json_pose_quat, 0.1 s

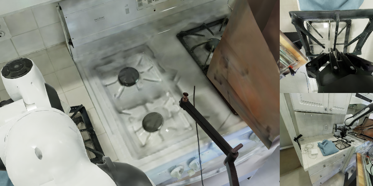R 229 428 119, 0 0 -100, 55 83 0, 8. Camera 19 -39 1013, 46 31 -83, 56 -83 0
{"arm": {"position": [0.229, 0.428, 0.119], "rotation": [0.001, -0.289, -0.957, -0.001], "gripper": 0.008}}

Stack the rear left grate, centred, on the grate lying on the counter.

{"arm": {"position": [0.233, 0.430, 0.116], "rotation": [0.000, -0.290, -0.957, 0.002], "gripper": 0.000}}
